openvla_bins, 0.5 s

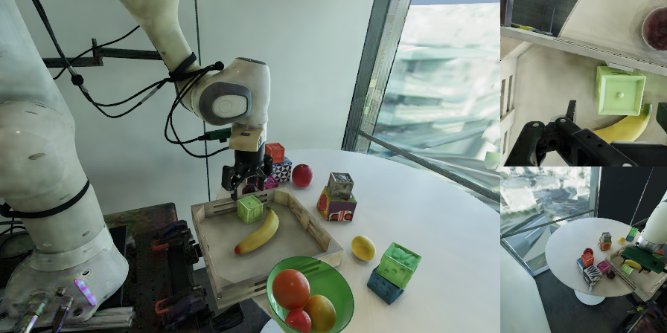R -6 78 682, -3 87 48, 82 -25 52, 86. Camera 488, 3 -88 -48

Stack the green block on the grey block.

127 135 131 128 129 128 250
